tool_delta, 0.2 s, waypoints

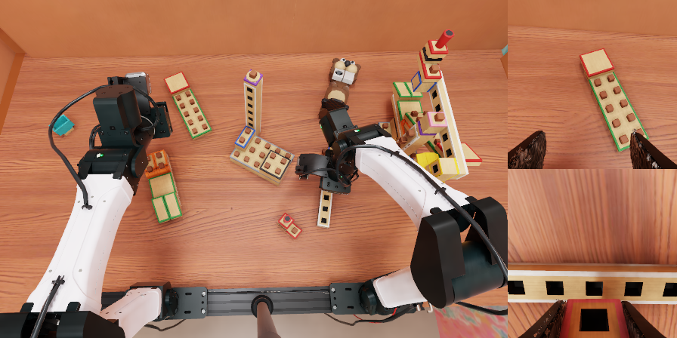R 196 736 231, -1 100 0, 17 0 99, 30. L -232 573 352, -8 60 80, 99 -1 10, 57. Camera 796, 0 94 34, 100 0 0

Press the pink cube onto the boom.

R499498503501499500470 L479461517514498492501
